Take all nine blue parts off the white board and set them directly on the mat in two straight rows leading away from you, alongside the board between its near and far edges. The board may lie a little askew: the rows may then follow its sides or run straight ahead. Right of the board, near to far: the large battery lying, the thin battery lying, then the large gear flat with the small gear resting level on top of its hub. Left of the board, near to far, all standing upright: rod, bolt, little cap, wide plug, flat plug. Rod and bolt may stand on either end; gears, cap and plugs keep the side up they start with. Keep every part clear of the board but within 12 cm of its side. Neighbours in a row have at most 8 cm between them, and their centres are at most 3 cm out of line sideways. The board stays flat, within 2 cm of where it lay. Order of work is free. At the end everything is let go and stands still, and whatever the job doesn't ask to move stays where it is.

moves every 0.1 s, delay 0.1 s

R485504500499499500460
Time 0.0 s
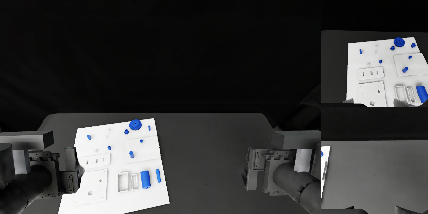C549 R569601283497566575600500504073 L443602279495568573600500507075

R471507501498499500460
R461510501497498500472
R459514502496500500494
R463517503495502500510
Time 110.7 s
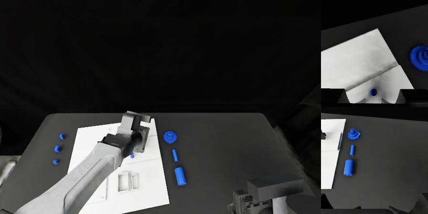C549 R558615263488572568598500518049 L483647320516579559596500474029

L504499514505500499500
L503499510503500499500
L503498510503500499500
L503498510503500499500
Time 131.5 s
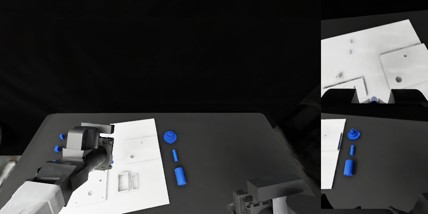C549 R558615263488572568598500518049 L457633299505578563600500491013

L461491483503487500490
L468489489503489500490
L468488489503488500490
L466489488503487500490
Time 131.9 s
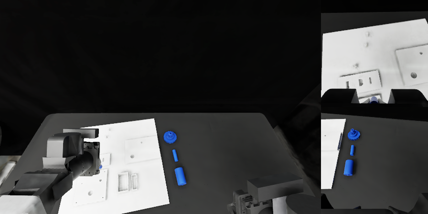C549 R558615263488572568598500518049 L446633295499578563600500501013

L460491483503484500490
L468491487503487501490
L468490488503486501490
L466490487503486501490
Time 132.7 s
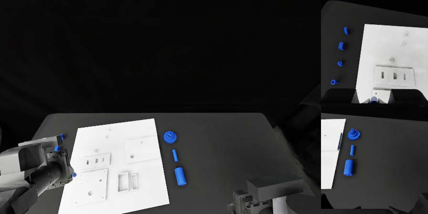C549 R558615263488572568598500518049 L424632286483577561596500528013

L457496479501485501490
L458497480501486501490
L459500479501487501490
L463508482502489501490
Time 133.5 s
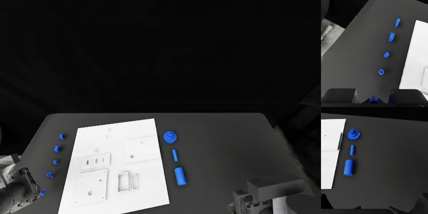C549 R558615263488572568598500518049 L401639273467578554585501552013

L495520504
L496518503
L496511504
L495505505
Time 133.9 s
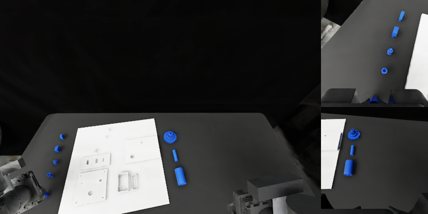C549 R558615263488572568598500518049 L400646273467577554586501552013

L496503503
L498503501
L499503499
L499503498
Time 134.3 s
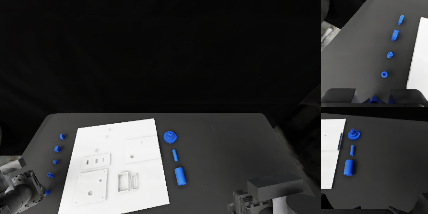C549 R558615263488572568598500518049 L399646275465575556586501552013

L499503498499499499518
L499503498499499499518
L499503498499500499518
L500502498
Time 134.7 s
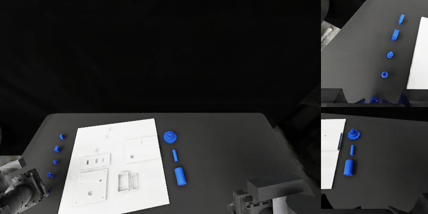C549 R558615263488572568598500518049 L399647275466575556586501552032

L501490498
L502479497
L504461495
L503441495501502501500
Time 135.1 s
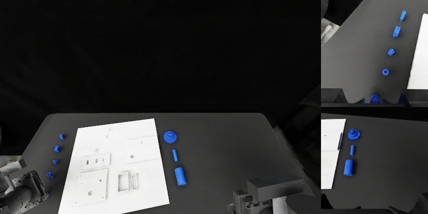C549 R558615263488572568598500518049 L400646273467578553585500552032

L505431492504509502540
L509434485504515502540
L516449473501520501529
L521460467499523500507
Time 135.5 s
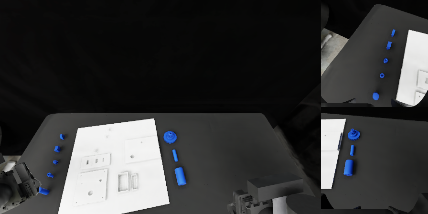C549 R558615263488572568598500518049 L399626271469572562590501544074

L525464463499524499500
L527463461500524499500
L523470472501518499500
L518480485501513500500
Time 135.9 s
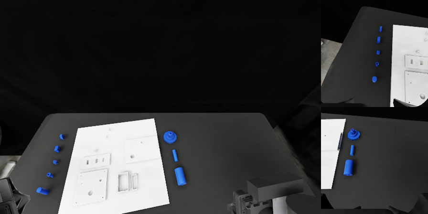C549 R558615263488572568598500518049 L404616260481572567596500527074

L514491494500508499500
L509494497499505499500
L506493498500503500500
L504492499
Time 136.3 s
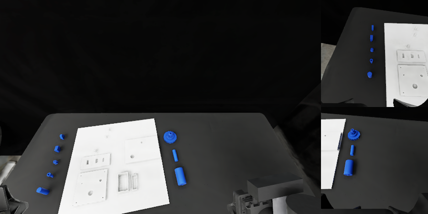C549 R558615263488572568598500518049 L406616258486573567598499521074

L502492500
L501493500
L500494500
L500496500
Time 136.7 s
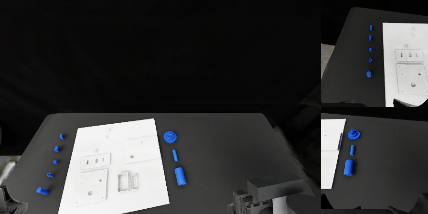C549 R558615263488572568598500518049 L407614258487573567598499520074

L500498500
hold
hold
hold
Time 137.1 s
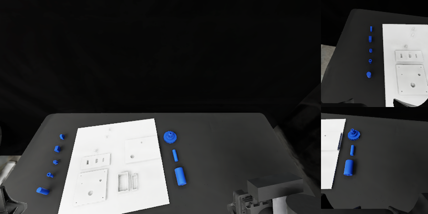C549 R558615263488572568598500518049 L407614258487572568598500520074

hold
hold
hold
hold
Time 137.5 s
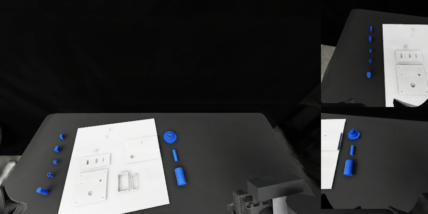C549 R558615263488572568598500518049 L407614258487572568598500520074

hold
hold
hold
hold
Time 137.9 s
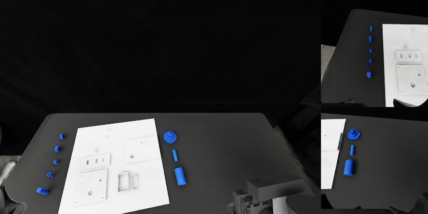C549 R558615263488572568598500518049 L407614258487572568598500520074

hold
hold
hold
hold
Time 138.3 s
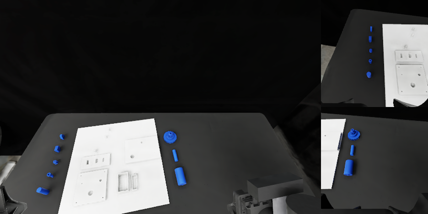C549 R558615263488572568598500518049 L407614258487572568598500520074

done
